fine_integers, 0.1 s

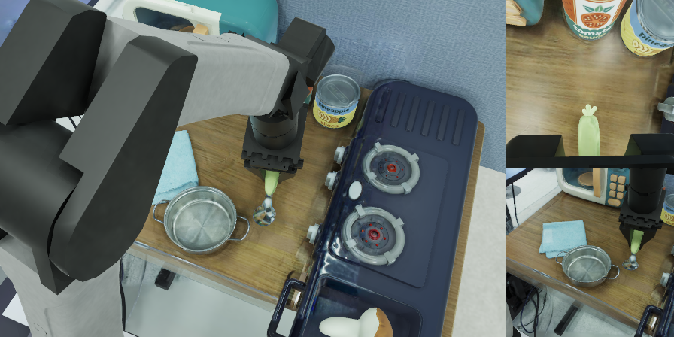R 353 -61 30, 32 5 -95, 17 -98 1, 18. Camera 23 -163 603, 49 20 -85, 37 -93 0
35329,-6126,3031,-30691,-2719,-5056,1758

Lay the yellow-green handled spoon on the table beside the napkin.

35652,-6653,2535,-30668,-2808,-4912,1065
